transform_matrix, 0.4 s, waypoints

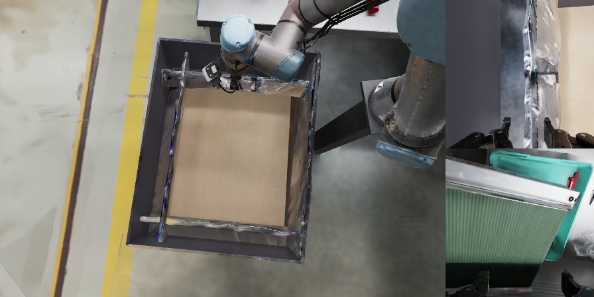R 380 -288 413, 48 1 -87, -2 100 0, 88. L 166 673 -75, 10 -3 -99, -98 20 -10, 41. Camera -200 738 793, 15 0 -99, -9 -100 -1
right matrix: -0.875 -0.019 0.485 0.380 -0.014 1.000 0.013 -0.288 -0.485 0.004 -0.875 0.413; gripper: 0.088
left matrix: -0.197 -0.975 0.100 0.166 -0.980 0.195 -0.027 0.673 0.006 -0.104 -0.995 -0.075; gripper: 0.041

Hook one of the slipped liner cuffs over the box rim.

left matrix: -0.196 -0.975 0.100 0.166 -0.981 0.195 -0.025 0.673 0.005 -0.103 -0.995 -0.081
